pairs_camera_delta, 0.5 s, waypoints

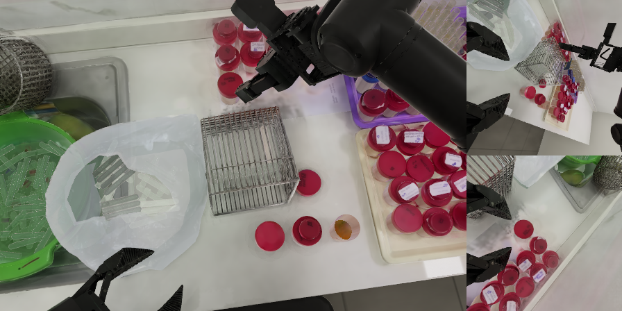R 35 -150 811, -36 2 93, 59 -77 24, 58. L -102 177 651, 62 -38 68, 68 69 -23, 68. Camera 829, 0 -32 -95

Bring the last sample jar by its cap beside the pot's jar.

R: position x=-16 y=+2 z=+2 rotation rx=-0.2 ry=-0.1 rz=+0.8 grip=+1 | L: position x=+0 y=+0 z=+0 grip=-1
